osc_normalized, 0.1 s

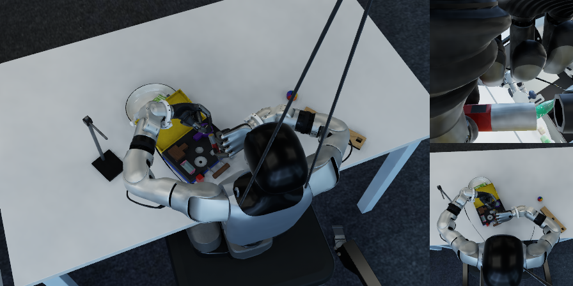R 234 46 130, 19 50 -84, -69 68 25, 15, tips -41 79 127, -39 107 127, -32 75 77, -47 78 73, -57 80 60. L 270 64 188, -75 -61 -25, 66 -67 -35, 22, tips 14 79 130, 12 114 129, 14 82 77, 29 84 75, 42 84 66. Camera -418 243 1305, 49 -14 -86, -28 -96 0

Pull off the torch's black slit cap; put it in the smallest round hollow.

[0.000, 0.000, 0.000, 0.000, 0.000, 0.000, 1.00, 0.000, 0.000, 0.000, 0.000, 0.000, 0.000, 0.000, 0.000, 0.000, 0.000, 0.000, 0.000, 0.000, 0.000, 0.000, 0.000, 0.000, 0.000, 0.000, 0.000, 0.000, 1.00, 0.000, 0.000, 0.000, 0.000, 0.000, 0.000, 0.000, 0.000, 0.000, 0.000, 0.000, 0.000, 0.000, 0.000, 0.000]
